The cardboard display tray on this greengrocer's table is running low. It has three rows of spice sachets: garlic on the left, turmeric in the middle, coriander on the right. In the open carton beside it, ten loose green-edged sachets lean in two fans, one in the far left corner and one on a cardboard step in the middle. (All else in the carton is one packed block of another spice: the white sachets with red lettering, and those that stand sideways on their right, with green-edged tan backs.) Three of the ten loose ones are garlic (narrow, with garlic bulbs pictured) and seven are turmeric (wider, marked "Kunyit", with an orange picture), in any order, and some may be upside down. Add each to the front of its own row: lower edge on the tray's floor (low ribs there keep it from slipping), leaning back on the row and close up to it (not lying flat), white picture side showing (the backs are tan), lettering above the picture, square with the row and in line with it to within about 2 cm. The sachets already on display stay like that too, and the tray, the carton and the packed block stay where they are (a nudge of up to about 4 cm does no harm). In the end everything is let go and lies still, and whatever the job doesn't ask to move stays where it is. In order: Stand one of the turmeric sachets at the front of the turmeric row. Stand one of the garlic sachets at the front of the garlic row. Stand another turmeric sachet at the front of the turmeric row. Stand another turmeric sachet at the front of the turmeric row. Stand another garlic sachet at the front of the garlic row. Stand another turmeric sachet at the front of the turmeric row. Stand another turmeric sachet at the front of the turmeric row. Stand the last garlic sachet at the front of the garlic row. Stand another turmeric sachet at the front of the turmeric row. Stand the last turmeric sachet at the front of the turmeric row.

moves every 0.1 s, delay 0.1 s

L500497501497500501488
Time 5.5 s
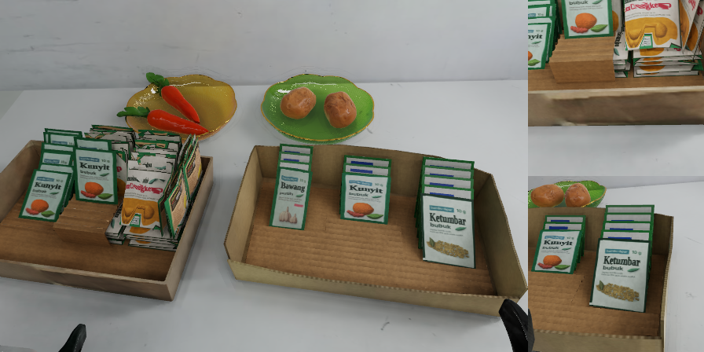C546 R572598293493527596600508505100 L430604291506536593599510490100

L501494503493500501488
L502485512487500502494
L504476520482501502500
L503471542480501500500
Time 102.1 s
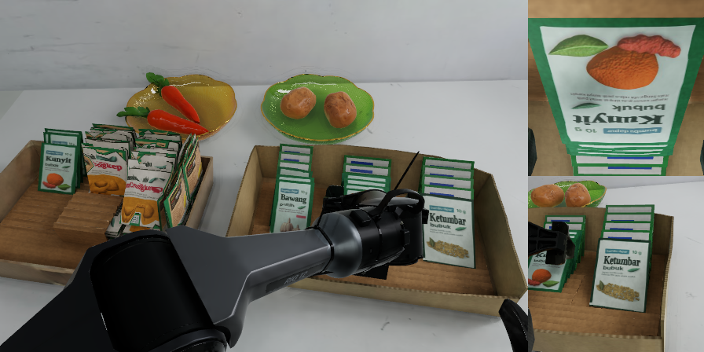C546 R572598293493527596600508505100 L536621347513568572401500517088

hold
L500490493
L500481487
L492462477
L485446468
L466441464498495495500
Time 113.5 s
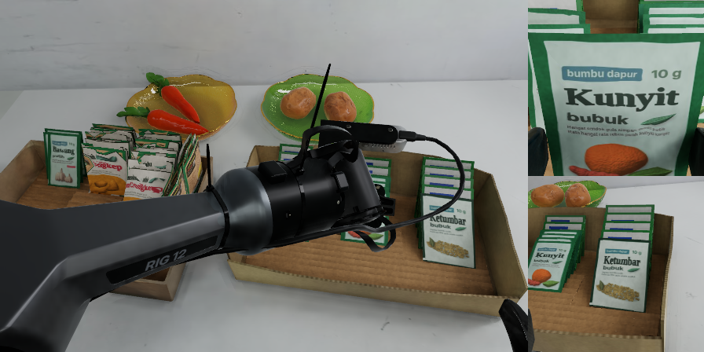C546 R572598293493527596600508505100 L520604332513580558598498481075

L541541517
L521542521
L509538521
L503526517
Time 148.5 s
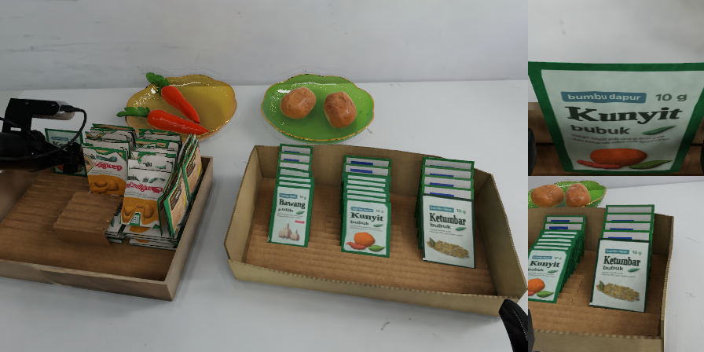C546 R572598293493527596600508505100 L399622380511572569599500484084

L500499500500500500490
L500499500500500500495
hold
hold
L500499500500500500506
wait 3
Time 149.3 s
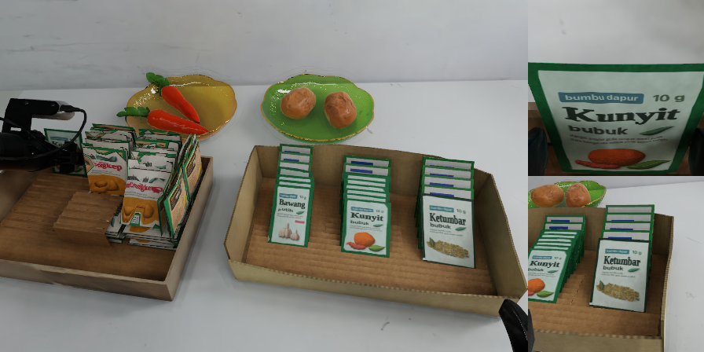C546 R572598293493527596600508505100 L399622380511572569599500484075

L500488498
L500477496
L499458483
L497443471
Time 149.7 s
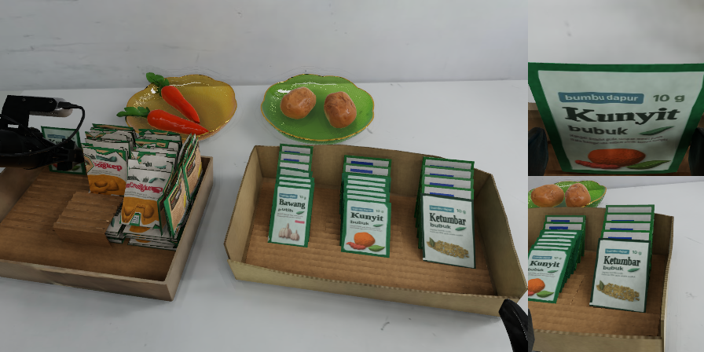C546 R572598293493527596600508505100 L398618379510572569599501485075

L509439454
L518444441497500499500
L539461434495501498500
L554475432493501498500
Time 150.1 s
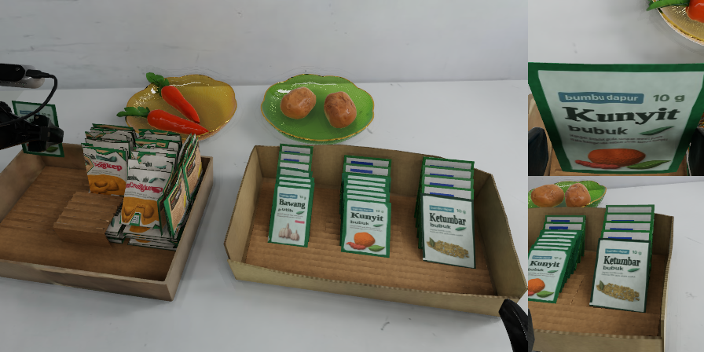C546 R572598293493527596600508505100 L402597367510571570599501485075

L566485433493501498500
L571488434493501499500
L575492443492501499500
L578495451492501499500
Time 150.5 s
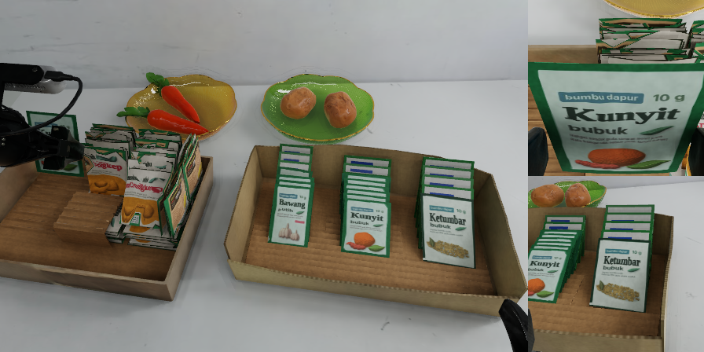C546 R572598293493527596600508505100 L423588346511575566599500483075

L583501464491500499500
L585505473491499500500
L585509480491499500500
L585510486492498501500
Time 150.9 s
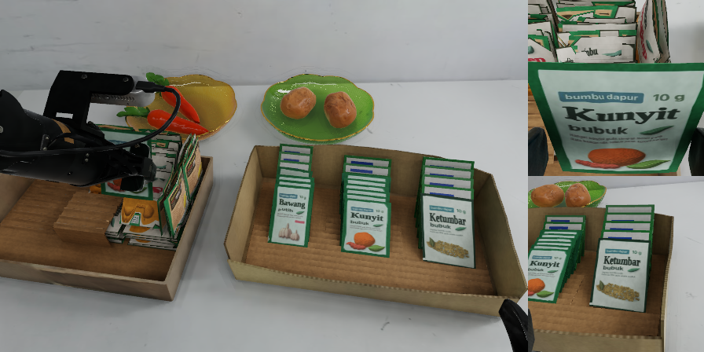C546 R572598293493527596600508505100 L452587334513580559598498480075

L585516490493498501500
L585521491493498501500
L584524492494498502500
L585524492494499502500
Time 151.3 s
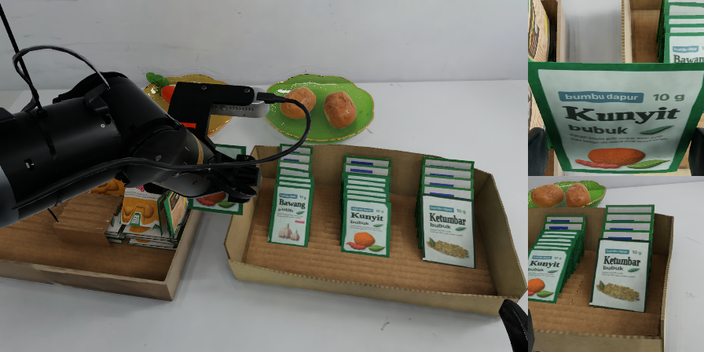C546 R572598293493527596600508505100 L482591331513584553598497481075

L585524492494499502500
L584524492494499502500
L581527494494499502500
L577529496494500503500
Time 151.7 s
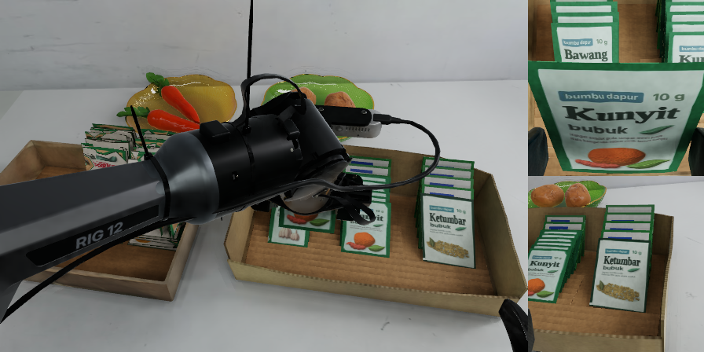C546 R572598293493527596600508505100 L513599329513587548598496481075

L558538506492500504500
L540546513489499505500
L519548516489499505500
L505546518490500505500
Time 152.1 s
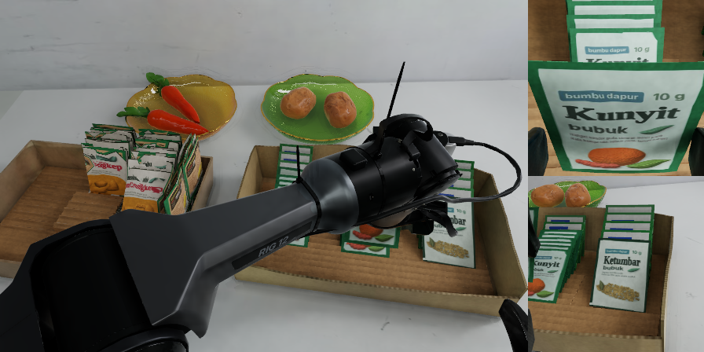C546 R572598293493527596600508505100 L534611330511591541598496481075

L497534514494500503500
L495524510497500502500
L496513504
L498507503
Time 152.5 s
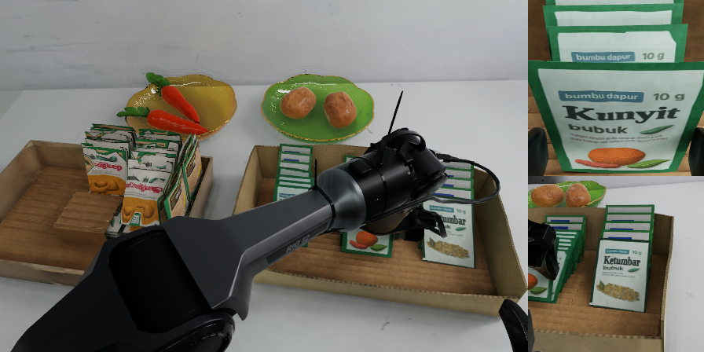C546 R572598293493527596600508505100 L535621334508593535598498481075

L498506501
L497506501
L497506501
L497506501
L497506501
L497506501
L497506501
L497506501
L497505501
L497505501
L497505501
L496505501
L497505501
L497505501
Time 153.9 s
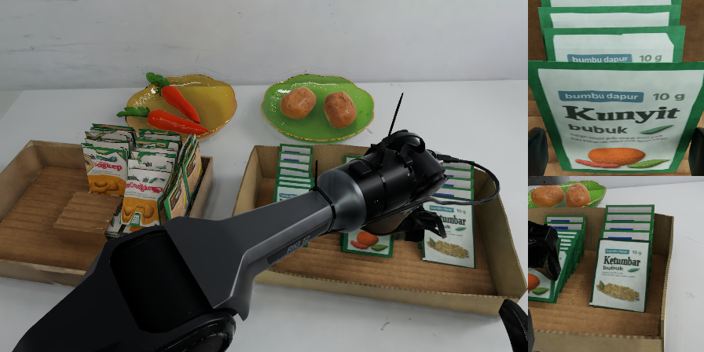C546 R572598293493527596600508505100 L535622334509593535598498481075

L497504501
L497504501
L497504501
L497504501
L497504501
L497504501
L497504501
L497504501
L497504501
L497503501
L498502501
L498502501
L498502501499500501514
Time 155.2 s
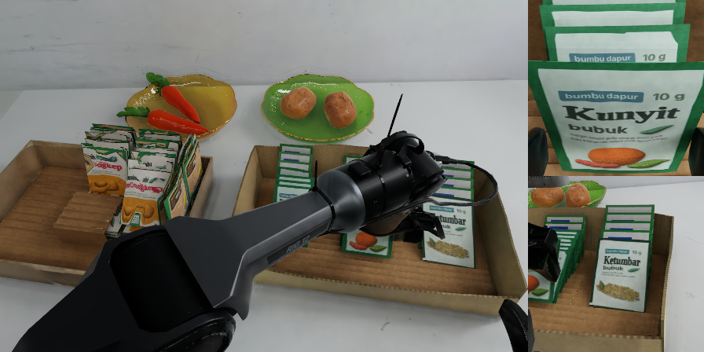C546 R572598293493527596600508505100 L535622334508593535598498481075

L498502501499500501514
L498502501499500500509
L498500501
L498500501
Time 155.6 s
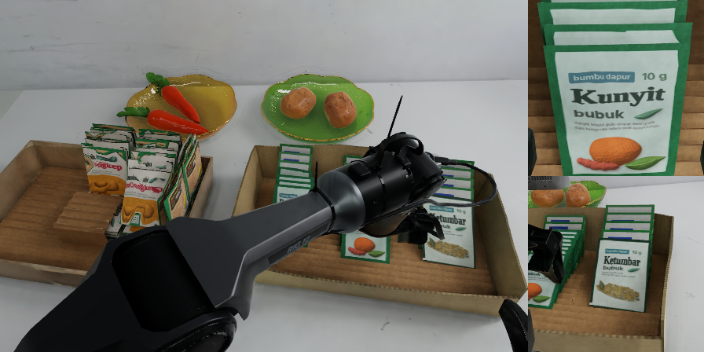C546 R572598293493527596600508505100 L535623334508594534598498481088

hold
L498491495
L498481490
L493463480502500500500
L487448472503500500500
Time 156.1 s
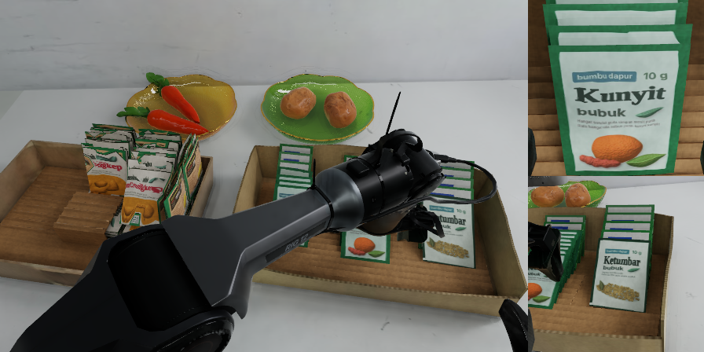C546 R572598293493527596600508505100 L534621334508594534598498482088

L475438467507500499500
L464434467509500499500
L446444478511499498500
L436454489513500497500
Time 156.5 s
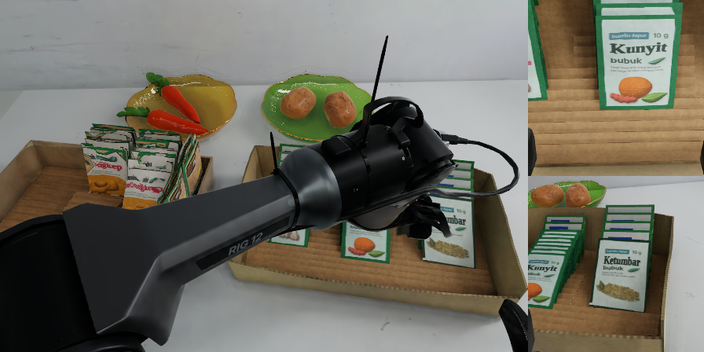C546 R572598293493527596600508505100 L526602324509591540598498481088

L427469499513500497500
L422477506513499497500
L419481510513499497500
L419482511513500497500
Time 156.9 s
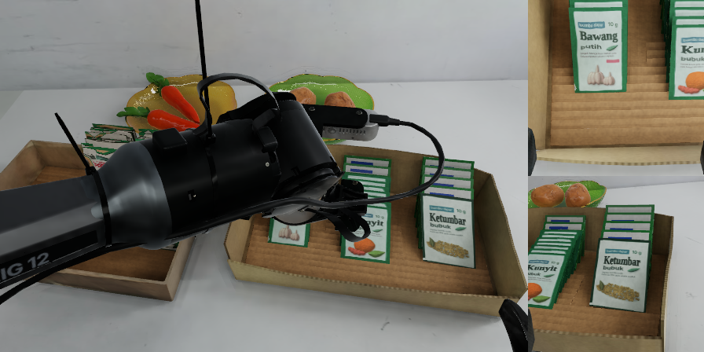C546 R572598293493527596600508505100 L502591322512585551598497482088

L419482510512501497500
L420483509512501498500
L429484507511501498500
L437487505510501498500
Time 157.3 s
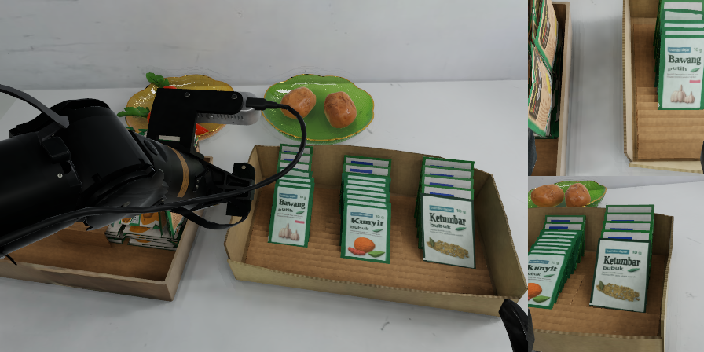C546 R572598293493527596600508505100 L474586326514577562598496483088

L455490503507502498500
L468492502506502499500
L484495501504501499500
L493497500
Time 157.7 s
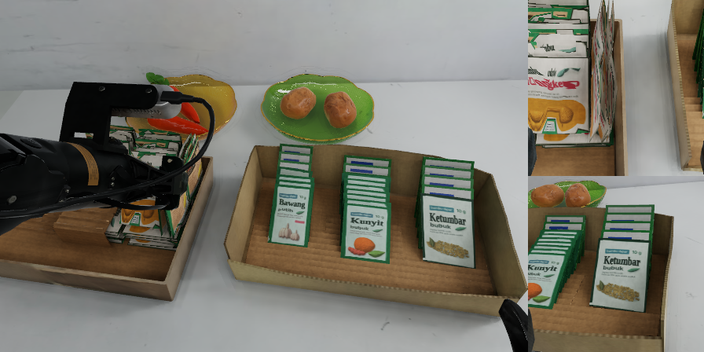C546 R572598293493527596600508505100 L459583327516573567598495481088

L498498500
hold
hold
hold
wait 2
